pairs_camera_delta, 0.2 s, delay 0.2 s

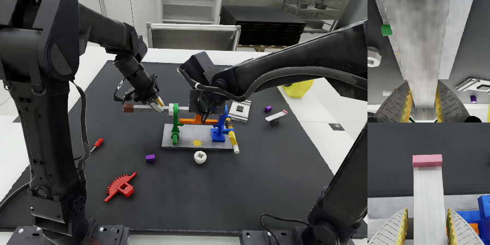R 65 -54 635, -1 5 100, 100 6 1, 28. L -76 -51 641, 50 66 56, 1 -65 76, 16. Camera 522, 4 -76 -65

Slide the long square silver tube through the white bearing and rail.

R: position x=-28 y=-6 z=-4 rotation rx=+0.5 ry=-2.2 rz=+0.6 grip=-1 | L: position x=+0 y=+0 z=+0 grip=-16
